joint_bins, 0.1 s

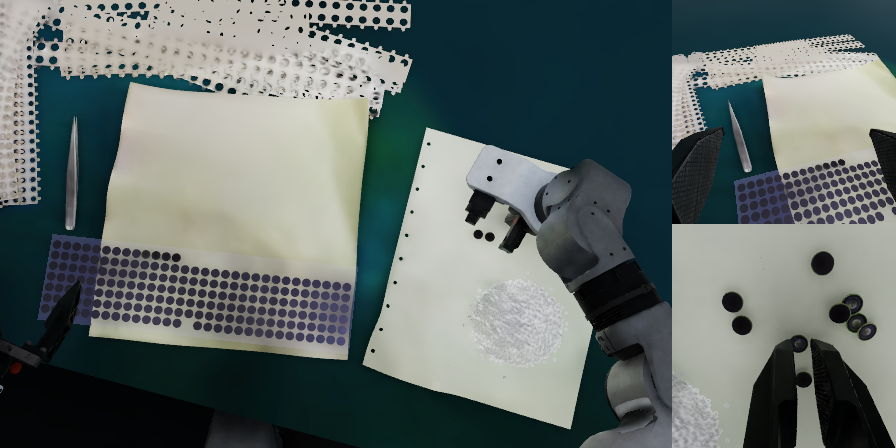R joints -54 -52 47 15 6 54 62, 307 -203 14, 10 16 -98, 86 -51 0, 9. L joints 6 28 58 -32 -16 51 -72, 229 278 157, 87 -38 -31, -38 -92 6, 82. Camera 149 -1 864, 17 0 -98, 0 -100 0

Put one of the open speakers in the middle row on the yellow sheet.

127 126 128 124 128 131 131 4 128 128 128 128 128 128 128 255
